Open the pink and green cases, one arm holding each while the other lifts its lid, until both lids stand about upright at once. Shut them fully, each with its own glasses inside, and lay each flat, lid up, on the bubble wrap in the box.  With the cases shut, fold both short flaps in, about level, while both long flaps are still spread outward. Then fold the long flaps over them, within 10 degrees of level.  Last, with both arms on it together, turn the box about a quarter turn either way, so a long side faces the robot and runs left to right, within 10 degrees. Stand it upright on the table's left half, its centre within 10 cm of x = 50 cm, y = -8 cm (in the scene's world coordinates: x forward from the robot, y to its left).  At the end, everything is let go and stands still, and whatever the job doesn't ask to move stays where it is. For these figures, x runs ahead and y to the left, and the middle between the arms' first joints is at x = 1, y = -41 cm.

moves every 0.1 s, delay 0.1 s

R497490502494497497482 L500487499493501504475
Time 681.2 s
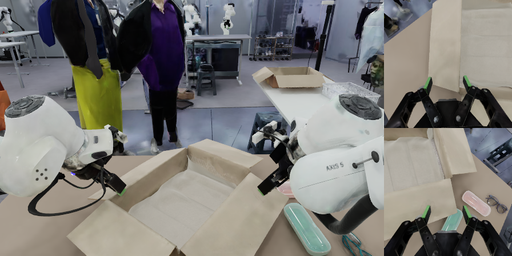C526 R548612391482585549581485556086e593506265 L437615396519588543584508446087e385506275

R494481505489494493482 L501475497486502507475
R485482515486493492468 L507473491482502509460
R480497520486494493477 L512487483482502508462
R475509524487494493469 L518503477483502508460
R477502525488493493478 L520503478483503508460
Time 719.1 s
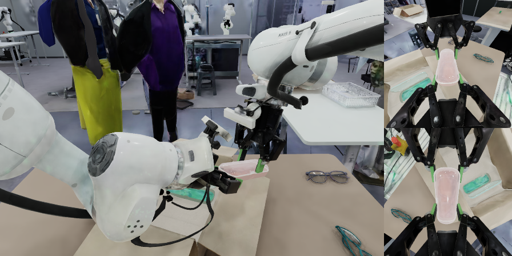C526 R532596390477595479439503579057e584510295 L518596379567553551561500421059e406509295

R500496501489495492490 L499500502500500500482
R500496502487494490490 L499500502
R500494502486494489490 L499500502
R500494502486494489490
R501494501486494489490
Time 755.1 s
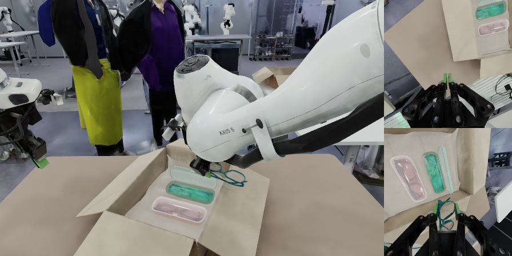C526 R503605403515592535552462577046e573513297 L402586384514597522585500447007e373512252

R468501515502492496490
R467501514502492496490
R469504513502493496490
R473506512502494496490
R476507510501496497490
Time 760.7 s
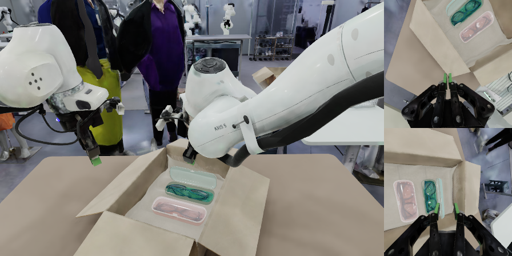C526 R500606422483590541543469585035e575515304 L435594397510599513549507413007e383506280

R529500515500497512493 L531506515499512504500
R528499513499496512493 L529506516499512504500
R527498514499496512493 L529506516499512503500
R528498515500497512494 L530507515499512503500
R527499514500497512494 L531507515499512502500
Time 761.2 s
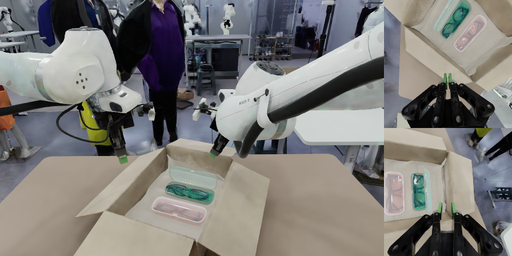C526 R514606429465585539544478587027e581514304 L449597404507599510530508405007e392507292

R527498514500497512500 L531507514498512502500
R527498515500497512494 L529507515498512502500
R526498516500496512494 L530507516498512502500
R526499517500496512495 L531507515498512502500
R526502517500497513493 L531508515498512502500
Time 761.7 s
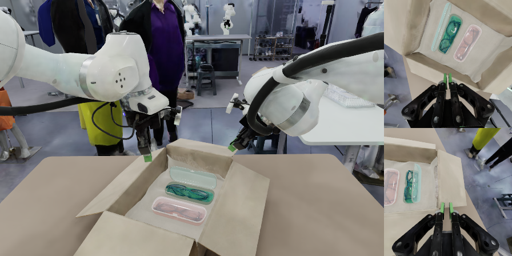C526 R532606437444575537543488589015e588515308 L467601411505600506504506400007e403512306

R525505516500497514493 L531507515498513502500
R524507515500496513495 L530507515498512502500
R520514514501496513495 L530506515498512502500
R515521512501497513495 L530507515498512502500
R511526509501498512492 L528506513498511502500
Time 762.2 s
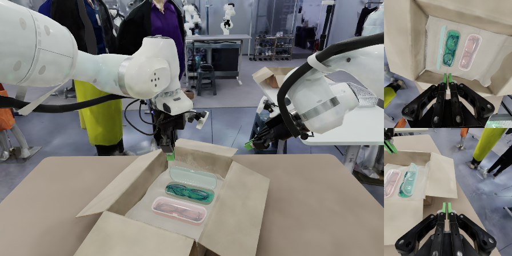C526 R543613442428561534540497591004e594519315 L481605417503600502482503402007e413518317

R509520508501498509495 L523506512499509502500
R506513507501498507500 L518504510499507501500
R502506504501499504500 L509502506499504501500
R500501503 L508502505499503501500
R498496502 L509503505500504501500
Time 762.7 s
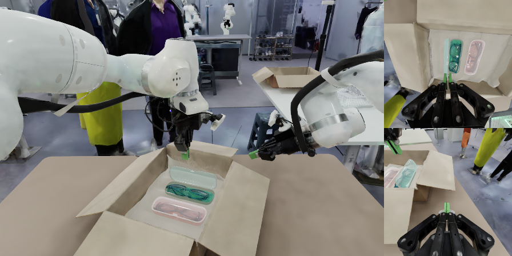C526 R547621444422553532538500592000e599525323 L490606421501600500471501404007e420526324

R498497501 L510504506500504501500
L507504505499503501500
L506502505499503500500
L506501504
L507503504500502500500
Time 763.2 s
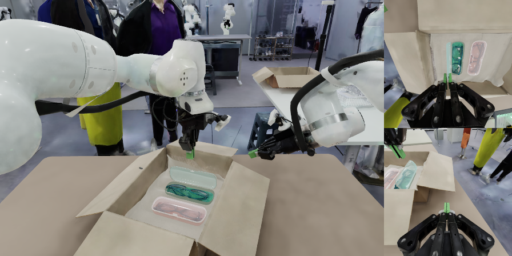C526 R546620444422553533538500592000e599524322 L494607423500600500465500406007e422530327

L507503503499503501500
L504502503
L501501502
hold
hold
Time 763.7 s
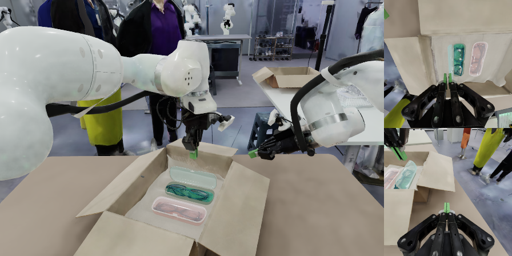C526 R546620445422553533538500592000e599524322 L496608423499600499462499407007e424532328

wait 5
L499515496
L498529491
L499527492
L497513491
L494507486
L494512484
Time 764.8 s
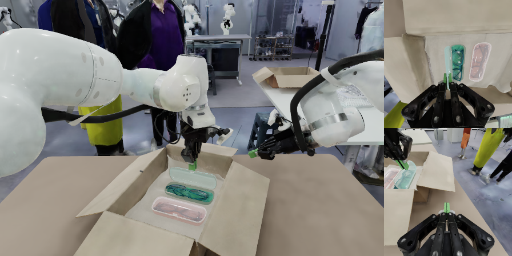C526 R546620445422553533538500592000e599524322 L494617418500600499462499407007e422529326

L494515485
L496520489
L497521493
L499519499
L500519501
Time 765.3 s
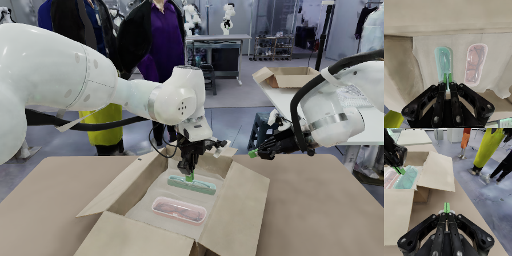C526 R546620445422553533538500592000e599524322 L492623413500600499462499407007e421526324

L501519503
L501509503
L500490501
L500473501
L499458500
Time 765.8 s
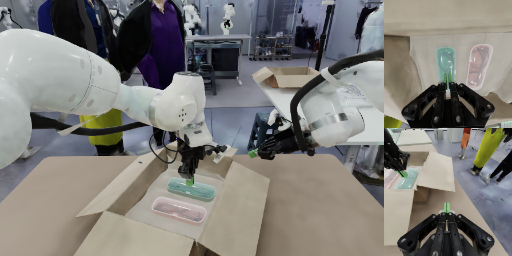C526 R546620445422553533538500592000e599524322 L493620414500600500462500407007e421526323

L498457499
L499471500
L501481501
L500491500
L500496500
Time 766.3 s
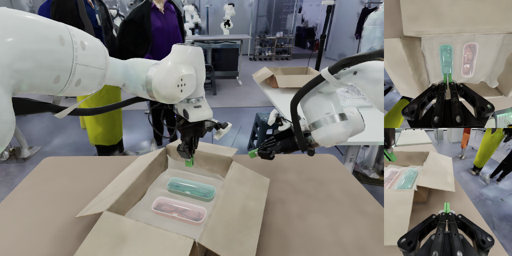C526 R546620445422553533538500592000e599525323 L492608414500600499462499407007e418523321

hold
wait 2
R488507505 L488500492499500496500
R476515509 L476500483497500492500
R470520512 L468499477497500489500
R475514512 L471498477497500490500
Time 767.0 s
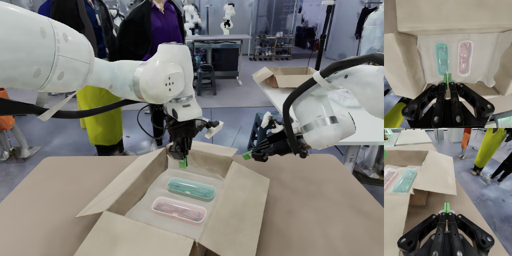C526 R537627448422553532538500592000e597528327 L482607408510599495463499407007e411517315

R479505512 L475501478497500491500
R479504511 L475501480496500491500
R486492508 L472499480497500490500
R496478506 L472498479497501490500
R503468505 L473499478497500490500
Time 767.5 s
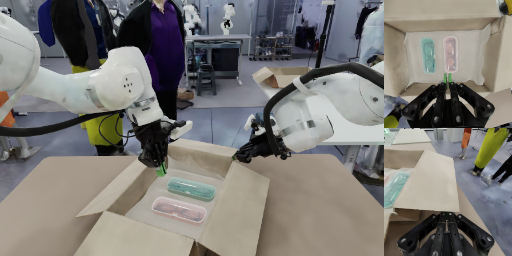C526 R530622453422553533539500592000e594531329 L468607397526596489462499407007e399510303

R500469497 L474499479496500490500
R497471493 L473499480497500490500
R496468491 L473499479497500490500
R494469485 L473498478497500490500
R492473481 L473498479496500490500
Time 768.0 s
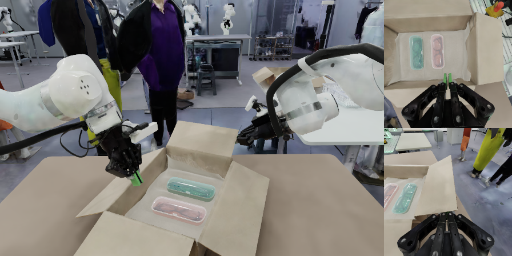C526 R528606450422553533539500592000e592523321 L453607387542589482463499407007e390506292

R491475478 L473498480497500491500
R491476475 L474498480497501490495
R492479472 L474498479497500490495
R492482470 L473498480496500490500
R491487469 L473498479497500490500
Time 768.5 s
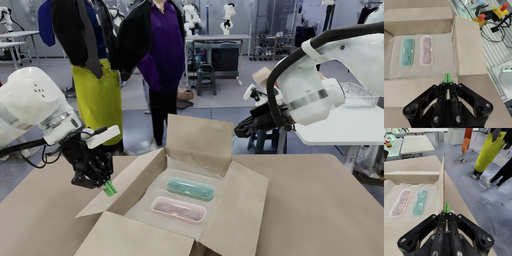C526 R523594437422553533538500592000e590515308 L438606376556580477462499407002e384506284

R490493467 L474497479497500490500
R491497467 L473498480497500490500
R491505469 L474498480497501490498
R490513470 L474499480497500490498
R490519471 L474498480497500491498
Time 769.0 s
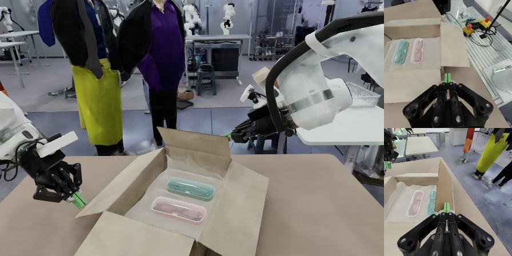C526 R517596422421553532538500592000e587511298 L425606367567569472462499407002e380506280

R492523476 L476507482497500490498
R493526479 L478516484496500490498
R494529482 L480522486496500490498
R496521489 L498522488498500493498
R499513496 L515522488499500495498
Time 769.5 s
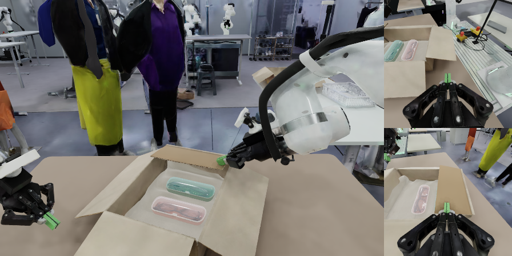C526 R514608412421553533538500592000e586510296 L416615357577555467462499408002e378506284

R500509498 L521522489500500497498
R500491498 L518518492
R500472499 L519513494
R500465498 L520511495
R501485497 L522513493
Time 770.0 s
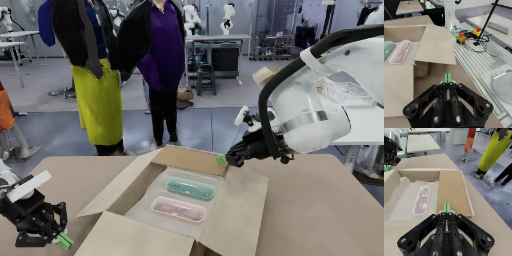C526 R513599412422552533539499592000e585510294 L426623352578554467461499408002e380506287

R501503498 L525515491
R501505499 L529518490
L522505491
L513490491
L505472493
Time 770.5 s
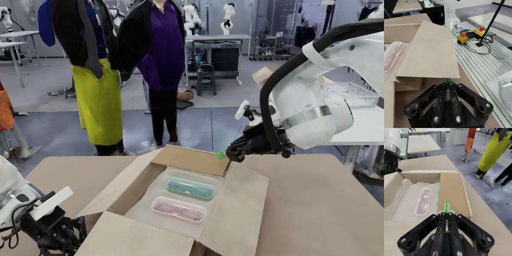C526 R513600412422553533539500592000e585509292 L436626347578553467461499408002e380506285

L501465494
L499471497
L502474503
L505472508
L506465510
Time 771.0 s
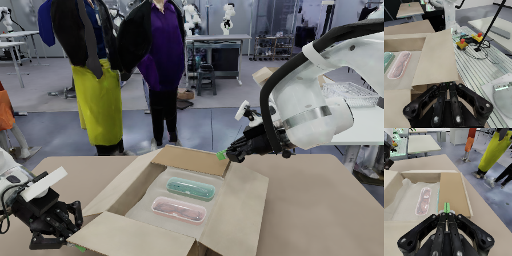C526 R514600412422553533538500592000e585509292 L437611348578554468462500408002e376507272

L507468514
L509473518
L511476522
L511478526
L509480529
